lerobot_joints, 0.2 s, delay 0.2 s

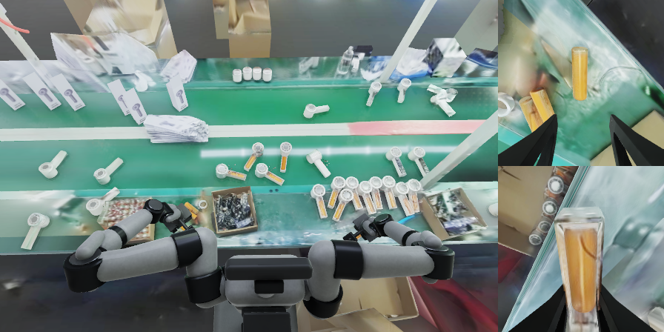R joints -63 85 -100 -95 -33 -8 -32, 246 -456 31, 7 -15 -99, 86 50 -2, 24. L joints -26 110 -48 -138 -30 -17 -49, 261 316 106, -1 0 -100, -69 73 1, 47. Camera -100 47 1196, 51 -1 -86, -1 -100 1
{"right_j1.pos": -63.5, "right_j2.pos": 84.7, "right_j3.pos": -100.2, "right_j4.pos": -94.8, "right_j5.pos": -33.4, "right_j6.pos": -8.1, "right_j7.pos": -31.6, "right_grip.pos": 26, "left_j1.pos": -25.7, "left_j2.pos": 110.3, "left_j3.pos": -47.5, "left_j4.pos": -138.1, "left_j5.pos": -30.1, "left_j6.pos": -17.2, "left_j7.pos": -49.3, "left_grip.pos": 52}

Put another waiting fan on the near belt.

{"right_j1.pos": -65.5, "right_j2.pos": 86.0, "right_j3.pos": -100.1, "right_j4.pos": -95.9, "right_j5.pos": -33.4, "right_j6.pos": -8.9, "right_j7.pos": -32.9, "right_grip.pos": 0, "left_j1.pos": -25.7, "left_j2.pos": 110.3, "left_j3.pos": -47.5, "left_j4.pos": -138.1, "left_j5.pos": -30.1, "left_j6.pos": -17.2, "left_j7.pos": -49.3, "left_grip.pos": 52}
